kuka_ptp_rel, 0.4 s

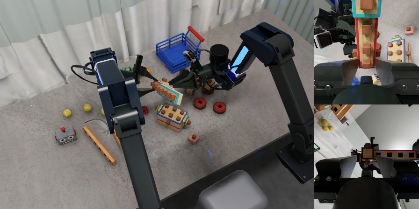R joints 6 136 59 72 -77 31, 409 -46 198, 12 99 -1, -79 10 60, 45. L joints -10 140 119 -70 58 -31, 427 23 220, -20 -83 -53, -46 56 -69, 31. Camera -169 354 1037, 51 -29 -81, -51 -86 -1

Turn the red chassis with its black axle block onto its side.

R: PTP_REL {A1 2.00, A2 0.74, A3 0.77, A4 0.98, A5 1.92, A6 1.18}
R: GRIP(45.7)
L: PTP_REL {A1 -0.02, A2 -0.18, A3 -0.13, A4 0.10, A5 -0.02, A6 -0.01}
L: GRIP(0.0)
